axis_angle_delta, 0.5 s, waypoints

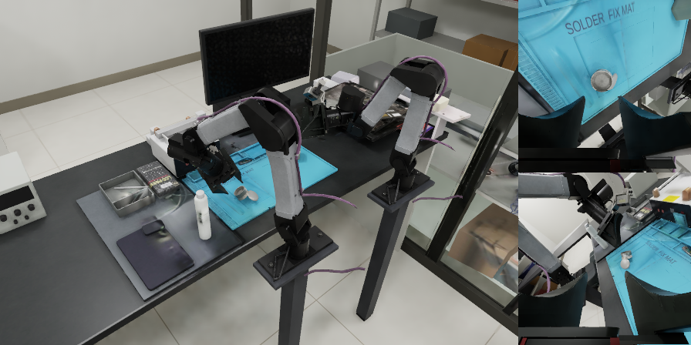R 249 14 185, 26 96 7, 81 -18 -56, 61. L 284 245 76, 23 -57 -79, -24 -82 53, 54. Camera -489 728 846, 62 -47 -62, -60 -80 0

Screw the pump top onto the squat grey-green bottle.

right position: 0.0 0.0 0.0; rotation: -0.32 0.95 0.02 0.1; gripper: 6.0
left position: 0.8 -2.7 -3.9; rotation: -0.57 0.82 -0.08 0.7; gripper: 5.4
